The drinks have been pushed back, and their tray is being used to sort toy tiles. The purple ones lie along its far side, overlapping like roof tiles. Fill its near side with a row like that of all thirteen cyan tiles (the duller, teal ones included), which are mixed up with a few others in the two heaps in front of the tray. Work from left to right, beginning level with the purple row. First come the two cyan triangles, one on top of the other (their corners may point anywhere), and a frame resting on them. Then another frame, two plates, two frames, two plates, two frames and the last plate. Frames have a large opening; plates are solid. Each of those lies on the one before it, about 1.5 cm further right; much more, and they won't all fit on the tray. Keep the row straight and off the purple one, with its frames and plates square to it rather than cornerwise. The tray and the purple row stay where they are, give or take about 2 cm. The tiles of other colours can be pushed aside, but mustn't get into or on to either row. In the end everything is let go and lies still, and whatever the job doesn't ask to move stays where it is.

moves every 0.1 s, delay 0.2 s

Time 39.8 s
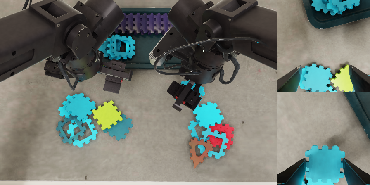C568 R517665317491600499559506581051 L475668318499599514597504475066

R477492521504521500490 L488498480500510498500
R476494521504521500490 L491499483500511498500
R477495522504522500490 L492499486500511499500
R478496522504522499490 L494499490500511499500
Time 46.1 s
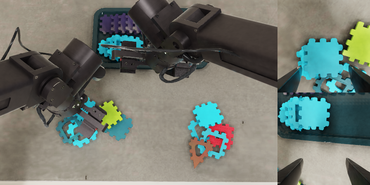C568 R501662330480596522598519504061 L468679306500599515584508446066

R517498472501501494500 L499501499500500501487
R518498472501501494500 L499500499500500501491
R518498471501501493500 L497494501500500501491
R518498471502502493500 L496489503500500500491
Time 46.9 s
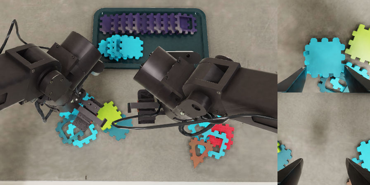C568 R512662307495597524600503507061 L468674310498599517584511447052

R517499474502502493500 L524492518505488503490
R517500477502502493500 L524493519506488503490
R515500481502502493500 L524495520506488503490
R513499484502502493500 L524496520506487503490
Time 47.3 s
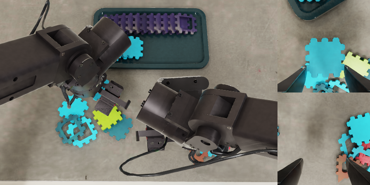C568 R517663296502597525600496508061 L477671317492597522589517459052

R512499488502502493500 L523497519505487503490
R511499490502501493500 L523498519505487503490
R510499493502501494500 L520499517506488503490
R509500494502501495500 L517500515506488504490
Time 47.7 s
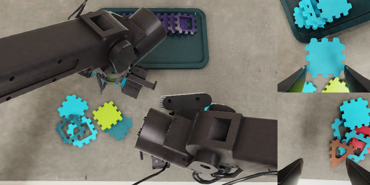C568 R520663290509596525599489508061 L487670325485595527594523473052

R507499495502502497500 L513499512506488504490
R507500495 L511500510506488504490
R507499498 L505500506504492503490
R507499498 L503500505504491503490
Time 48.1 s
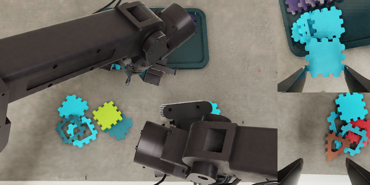C568 R521664287512596526599485508061 L493670331477592531595528488052

R506499497 L504500506505490503490
R505499498 L503500504504493502490
R505498500 L502501503503494502490
R505498501 L503500504503494502490
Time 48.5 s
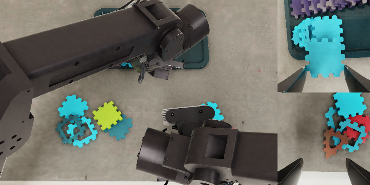C568 R522664286513596526599485507061 L495670333472590533595531498052

R504498501 L504501504502496502490
R504498502 L504501504
R504498502 L503501505
R503498501 L503501505
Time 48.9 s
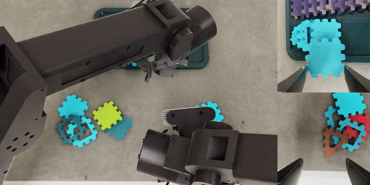C568 R522664286513596526599485507061 L497670334470589534595531502052

R502499501 L501501503
hold
hold
hold
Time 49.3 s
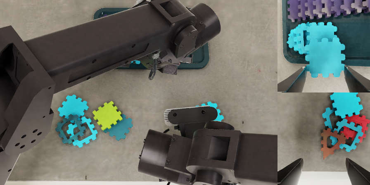C568 R523664286513595527599484506061 L498671335470589533595531502052

R500506507499499500462 L500502510501499503490
R500513514498500499462 L501503519500499503490
R499521514498499500476 L500511520499500504490
R498525510498499500494 L497516518499500504490
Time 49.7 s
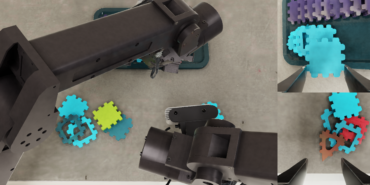C568 R524666289515595527598483506029 L500671338468588534594533503052

R498522505 L498516509499501503490
R498518502 L500512503
R497512500 L501506501
R497508499 L500506500
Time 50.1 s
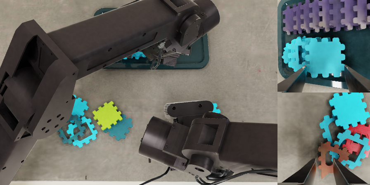C568 R524674292516595526598482506024 L498676343465588533593536503052

R498504499 L500504500
R498503499 L500503500
R498502499 L500502500500500501515
R498502499 L500502499500500501515
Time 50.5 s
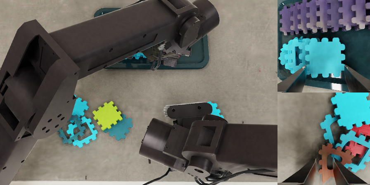C568 R524675292516595526598482506023 L498677343465588533593536503052

R498502499498499501477 L499501499500500501510
R498502499498499501477 L500502498
R499501499499499501490 L501498498
R500501499499500500491 L501495498
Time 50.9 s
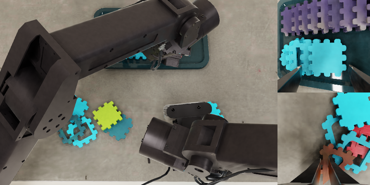C568 R524675292515596526598483507010 L498677343464587533593537503065

R500495499499500500491 L501489499
R500489499 L500485500
R504482500499500501491 L494484491500499498500
R508478501 L489484482500497497500
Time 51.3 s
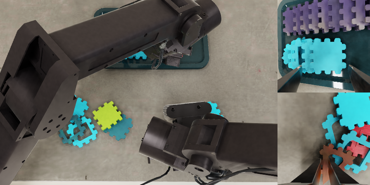C568 R524674292515596524598483507010 L498675343464587533593537503065

R518481501499500502491 L487487477502494494500
R525484501498499503491 L487492475502493492500
R530489502498499503491 L486495475502492491500
R530492501498499503491 L487495476503491491500
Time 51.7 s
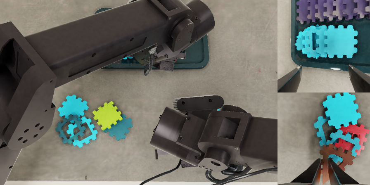C568 R528668292512597523599486507010 L493671336465588532594534507065

R530496501498499503491 L487495475503491491500
R529499501498498503491 L487496475503492491500
R529504501498498503491 L487496475503492491500
R528507502498498503491 L487497475502491491500
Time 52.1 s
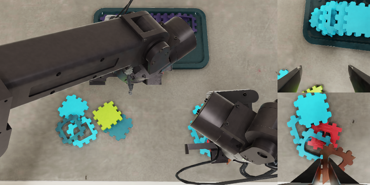C568 R542666293507598519599491506010 L487670324471591531595524518065

R520512502498498503491 L486497475502491491500
R513516503499497503491 L486498475502491492500
R505514503501498502491 L486498475503492492500
R499511504502498502491 L486499475503492491500
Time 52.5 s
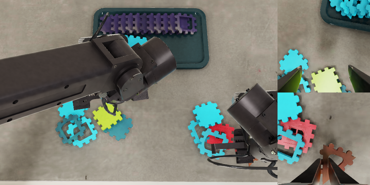C568 R552671293505599514600494507010 L481669313476592530595515529065

R497506504 L486498475503491491500
R498503503 L486498476502491491500
R498500503 L488499479502491492500
R498499503 L489500481502491492500
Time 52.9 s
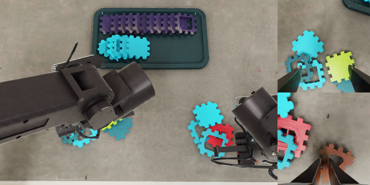C568 R552675293504599515600495508010 L475670303482593531592505539065

R498498503502500500514 L492500485502491492500
R498498503502500500513 L493499488502492492500
R499498503502501501510 L495499490502492491500
R500498503 L496499491502492491500
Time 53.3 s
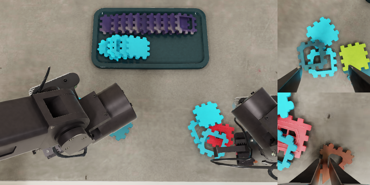C568 R552675293504599515600495509017 L472670297486594531588498547065

R500495502 L497499493502493493500
R500493501 L498499494502494495500
R500488500 L497499495501497497500
R501484500 L497499496
